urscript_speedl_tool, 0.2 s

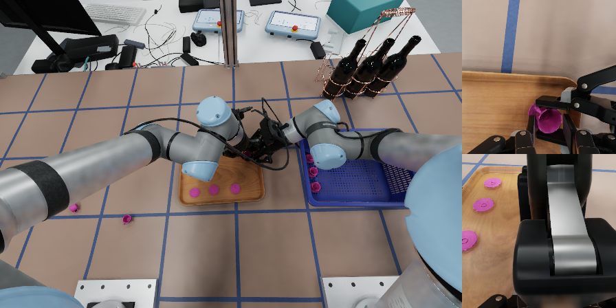R 32 675 297, -73 67 -12, -16 0 99, 35. L 29 660 292, 29 96 5, 94 -29 16, 34. Camera 697, -4 91 41, 100 5 0

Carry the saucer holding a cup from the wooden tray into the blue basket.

speedl(in_tool([0.000, 0.000, 0.000, 0.00, 0.00, 0.00]), a=5) # right
rq_move(178) # right
speedl(in_tool([-0.001, -0.014, -0.024, 0.00, 0.00, 0.00]), a=5) # left
rq_move(158) # left
